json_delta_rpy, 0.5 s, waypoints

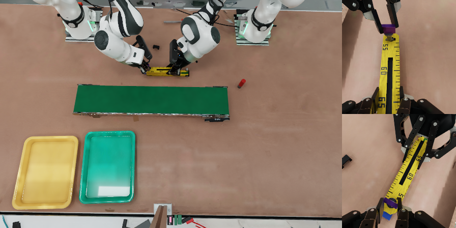R 281 -103 81, -23 41 -88, 89 46 -2, 26. L 275 10 36, 1 -58 -81, -100 -1 0, 35. Camera 865 19 1036, -32 1 -95, -1 100 1

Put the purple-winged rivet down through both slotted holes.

{"right": {"position": {"x": -0.7, "y": -0.4, "z": -1.5}, "rotation": {"roll": -0.2, "pitch": 0.1, "yaw": 0.2}, "grip": 0.00}, "left": {"position": {"x": 0.2, "y": -1.1, "z": -7.9}, "rotation": {"roll": 0.4, "pitch": 0.3, "yaw": -0.1}, "grip": 0.00}}
